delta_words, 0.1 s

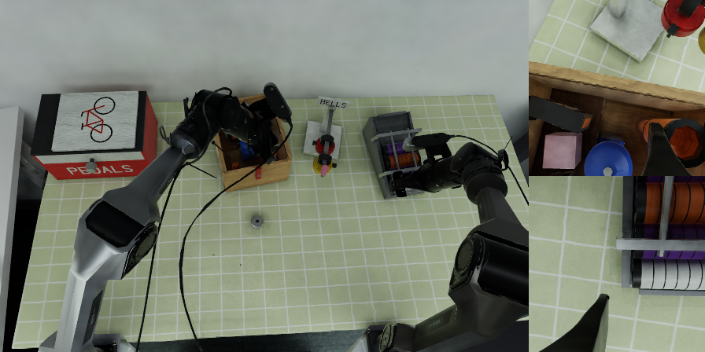R 375 821 363, -8 97 24, 98 3 19, 100. L 45 766 435, 47 86 20, 41 -1 -91, 30. Camera 909, 4 91 42, 100 -4 0

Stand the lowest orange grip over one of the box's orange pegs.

R right 7 away 5 tipaway 1 tipright 1 close 1 L right 2 down 4 away 3 tipaway 1 close 11
